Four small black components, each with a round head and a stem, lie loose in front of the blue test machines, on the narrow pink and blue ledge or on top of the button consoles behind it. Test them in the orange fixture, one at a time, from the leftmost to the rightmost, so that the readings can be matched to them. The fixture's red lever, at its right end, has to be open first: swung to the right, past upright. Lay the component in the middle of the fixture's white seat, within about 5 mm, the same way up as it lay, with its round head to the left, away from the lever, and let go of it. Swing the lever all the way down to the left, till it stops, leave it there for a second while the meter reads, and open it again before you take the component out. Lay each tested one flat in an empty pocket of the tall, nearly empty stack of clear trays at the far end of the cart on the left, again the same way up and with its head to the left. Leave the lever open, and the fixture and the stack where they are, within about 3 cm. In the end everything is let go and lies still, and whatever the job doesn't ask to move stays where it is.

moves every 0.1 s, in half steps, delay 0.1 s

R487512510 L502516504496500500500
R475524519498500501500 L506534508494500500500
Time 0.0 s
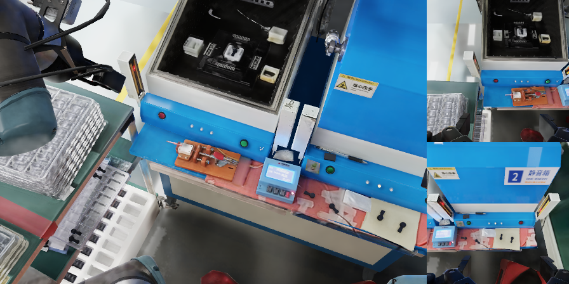C557 R595630312517588544594499465088 L450630367517588544593500463088

R440558548494500502500 L512580519485500500500
R410588571492500506500 L518622529477502501500
R375622601486500508500 L527672541468502502500
R348648621484500509500 L533710549460502501500
R330666633482500509500 L539738553456502503500
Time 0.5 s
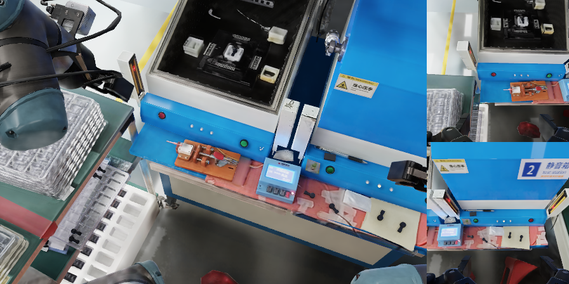C557 R585640321515590541594500465088 L452643370517592536593497463088

R319676639482500509500 L542754556451502503500
R315680643480500510500 L541746552454502504500
R313684644480500510500 L538732549456504503500
R311684645480500510500 L531688539464502502500
R311686645480500510500 L525648529472502501500
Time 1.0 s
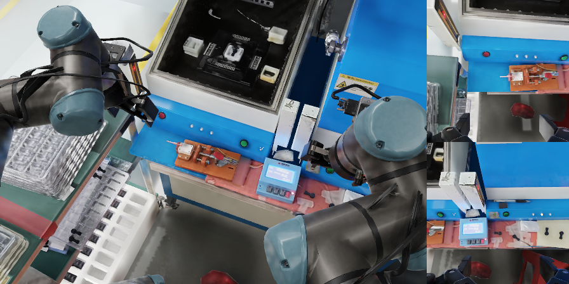C557 R559666342510594532594502465088 L458679379517598513593489464088

R320676636482500509500 L517596519483502501500
R329664631482500509500 L511558511489500500500
R361634605486500508500 L507532506
R390606584490500506500 L503516503
R427570554493500505500 L503508501
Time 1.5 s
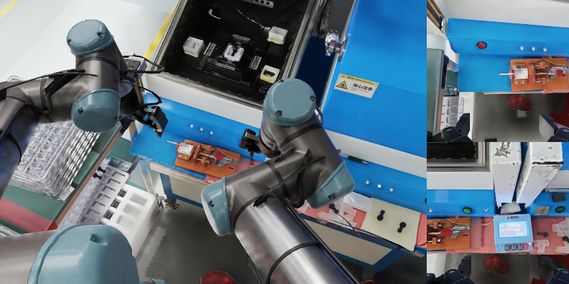C557 R535689360506597523594503465088 L460693382516599504592486464088

R455542533 L500504500
R475522519
R487510510
R492504506
R495502504
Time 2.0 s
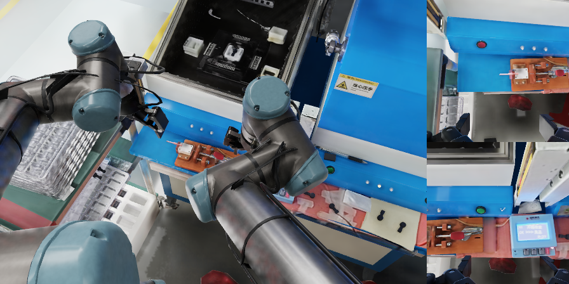C557 R527698367504598520593504465088 L460694382516599503592486465088

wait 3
R504498498
R504498498
R504498498
R504498498
R504498498
hold
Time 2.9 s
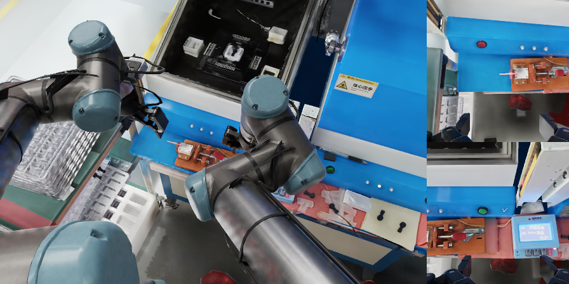C557 R526698367504598521593504465088 L460694382516599503592486465088

hold
hold
hold
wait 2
R486510508498498496460
R476518514499498492460
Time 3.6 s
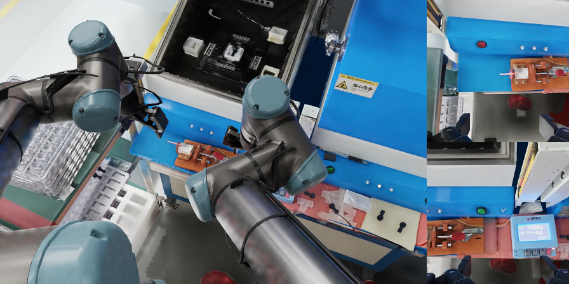C557 R527698367504598521593504465088 L460694382516599503592486465088

R444540536497496482460
R416560554496496474490
R390580573494494464474
R371594586491494458490
R387604579493494462500
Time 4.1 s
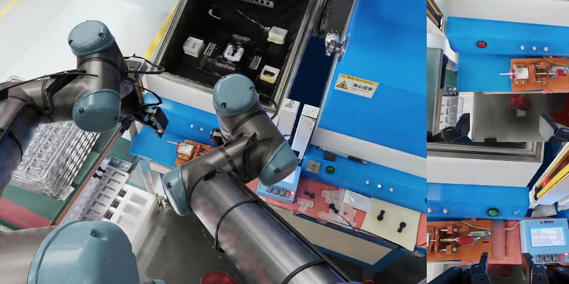C557 R518704373514597519594493466048 L460694382516599503592486465088

R410608570495494467500
R445600551498496479500
R474588537499498487500
R498566520500498494500
R511546511
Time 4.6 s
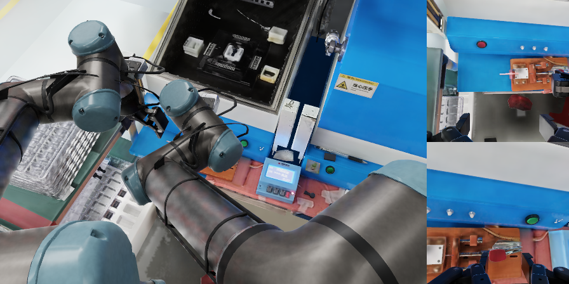C557 R506719382528595517593478469047 L460694382516599503592486465088

R516526502
R519512499
R520492496
R522476495
R526462494
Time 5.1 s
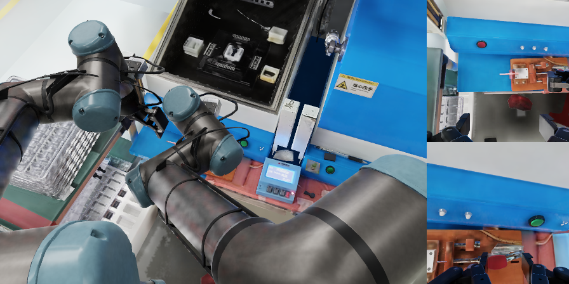C557 R508723383529594517593477470047 L460694382516599503592486465088

R531456492
R542458487502500504500
R554462484503500507500
R573478479505498517500
R587490475509498527500
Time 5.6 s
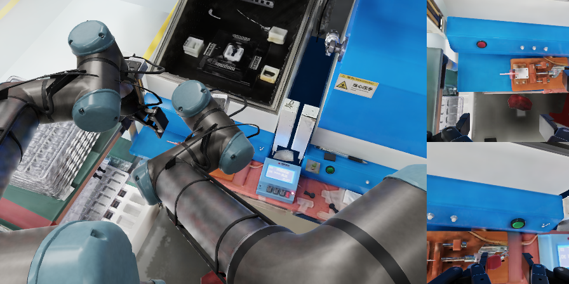C557 R514717381527595517593479469047 L460694382516599503592486465088

R585502476511496532500
R579508476514496535500
R554498480511496528500
R532484483508496518500
R509458479505498511500
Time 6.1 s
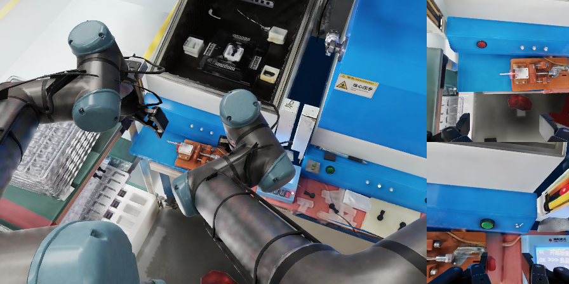C557 R526717378513597522595494470047 L460694382516599503592486465088

R495438476502498506500
R489434479
R487438479
R489456485
R491470493
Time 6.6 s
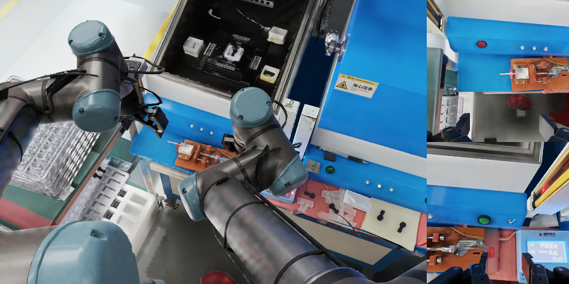C557 R526710375510597523596498471047 L460694382516599503592486465088

R494482496
R496490500
R496494500
R496496502
R496496502
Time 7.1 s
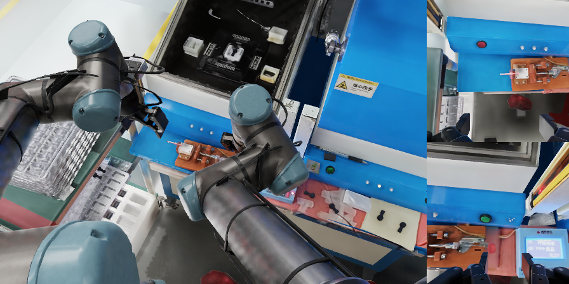C557 R525707374509597524596498471047 L460694382516599503592486465088

R496496502
R496496502
R496496502
R496498502
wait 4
R507484497499496498487 L492488506501512502460
R516470496497490499487 L481478512503524501460
R545442484492466492487 L450450527505554502460
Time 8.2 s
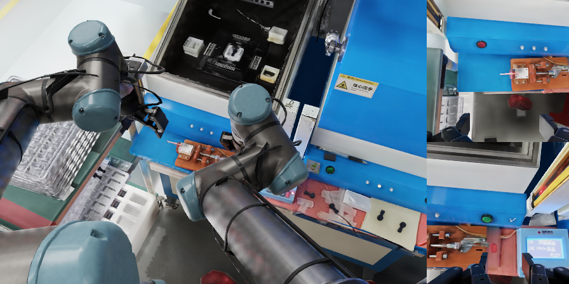C557 R525706374509597524596498472047 L460694382516599503592486463088

R574422474487446488490 L426428541507580501490
R604432464483422485500 L392410559512614502460
R626450455478406483500 L370398573515640500472
R619474458481412484500 L351406580517658499486
R603494462482424488500 L339414588518670497486
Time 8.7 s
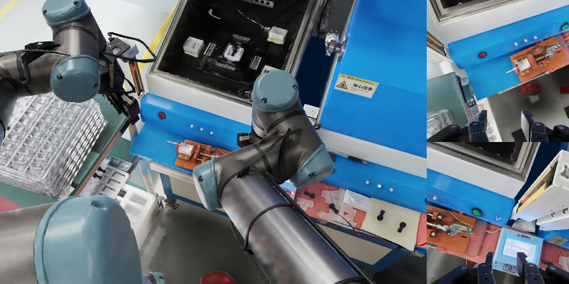C557 R536697370508598520600491501035 L449683389516599500568489427044

R593516464485430489500 L340436585517668495494
R590532465485434491500 L344452584517666495500
R604570459483420490500 L365470573515642494500
R622602454480408489500 L386482560511620495500
R622636454481408491500 L420492542509584496500
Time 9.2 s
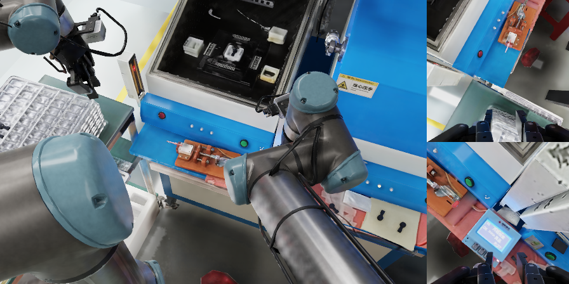C557 R551700365507599515591487540035 L429674400516599496500496400034

R614658455481412491500 L450496525506552498500
R589642464484432493500 L473500513502528499500
R566622471488450496500 L485500506500514500500
R542584481492470497500 L493500503500506500500
R525554488496482500500
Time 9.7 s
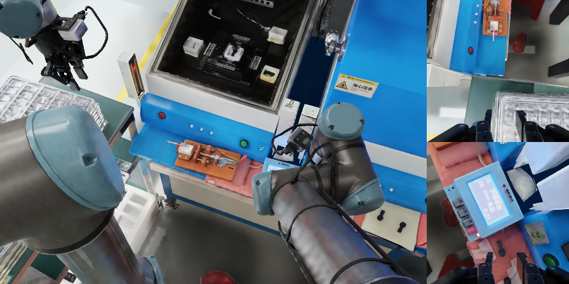C557 R566719360507599509566489574035 L421674404516599494472499404034

R514532492497492499500
R508518494
R505510496
R503506497
R503506497
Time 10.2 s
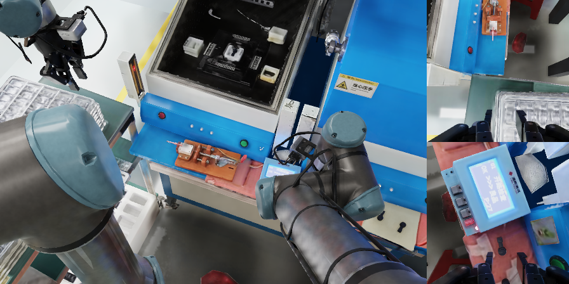C557 R568724359506599509562489577035 L421673404516599494471499404034

R503504497
R503504497
R503504497
R503504497
R503504497
R503504497
R503504497
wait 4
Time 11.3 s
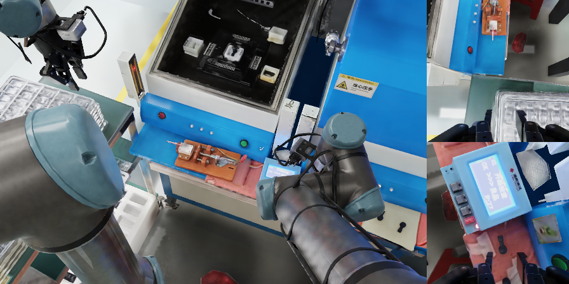C557 R568725358507599508562490578035 L421674404516599494471499404034

hold
R501516502
R501534502
R503548503
R503554503
R503544503
R501530502
R500516500
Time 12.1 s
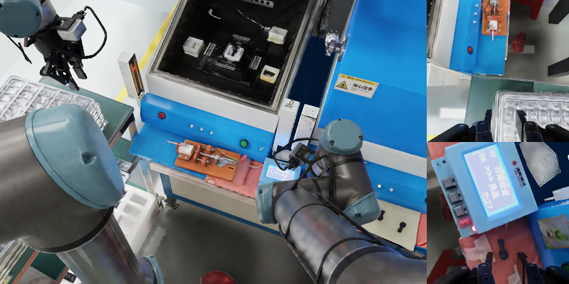C557 R569731359507599508562489578035 L421674404516599494471499404034

R500508500
hold
hold
hold
hold
R500500500500500500466
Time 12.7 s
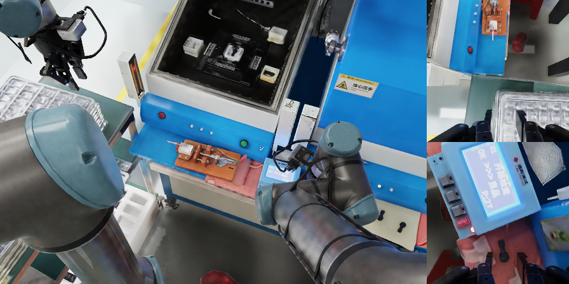C557 R569733359507599508562489578035 L421674404516599494471499404034

R500500500500500500466
R500500500500500500466
hold
R500500500500500500480
R500500500500500500488
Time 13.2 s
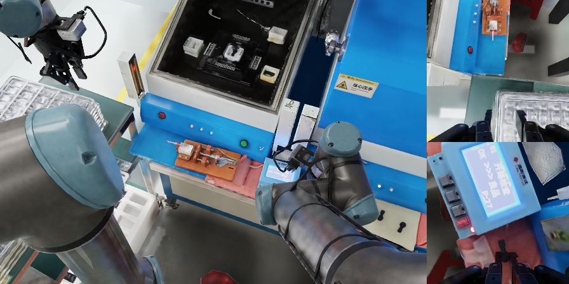C557 R569733359507599508562489578013 L421674404516599494471499404034

R497482499500500500488
R497464497500500500488
R481418501499512503490
R467374509500526504490
R439328521500552506490
R420296531501574508490
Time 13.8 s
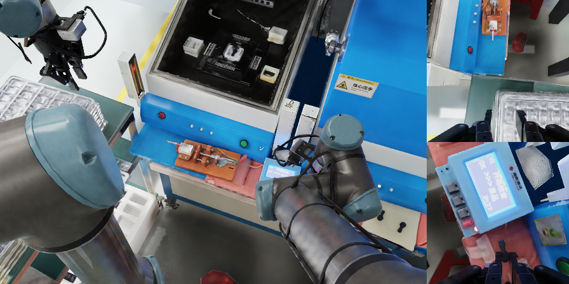C557 R567725359507600507566490575013 L421674404516599494471499404034

R386298543500608511490
R358310554501634513490
R333346562499658513490
R318380568497672514490
R305412573496684512490
